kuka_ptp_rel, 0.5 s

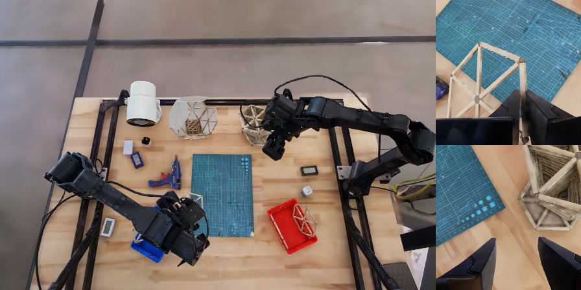R joints -24 83 66 -52 -1 6, 131 -164 158, 13 35 -93, 87 -49 -6, 34. L joints -31 110 90 -64 -30 -64, -123 92 144, 38 -34 -86, -80 -59 -12, 4. Camera -305 15 1054, 42 0 -91, -1 -100 0

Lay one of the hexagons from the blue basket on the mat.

R: PTP_REL {A1 13.42, A2 -5.42, A3 -4.42, A4 -0.65, A5 6.28, A6 20.15}
R: GRIP(35.5)
L: PTP_REL {A1 6.09, A2 0.69, A3 -3.69, A4 10.04, A5 1.45, A6 14.69}
L: GRIP(0.0)
